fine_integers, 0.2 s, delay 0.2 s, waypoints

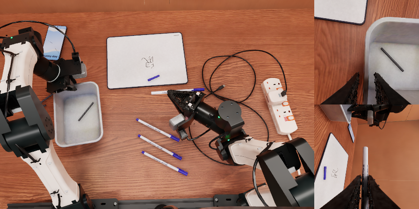R 316 -26 170, 59 80 -6, 8 2 100, 8. L 395 295 83, 0 -38 -93, -99 -15 6, 20. Camera 7 24 905, 35 -1 -93, -3 -100 0
31634,-2591,16963,6906,19214,18344,777,39462,29529,8332,21484,-18299,3595,2003

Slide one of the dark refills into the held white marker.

31675,-2586,17005,6841,19234,18278,0,39517,29574,8563,21518,-18277,3720,889
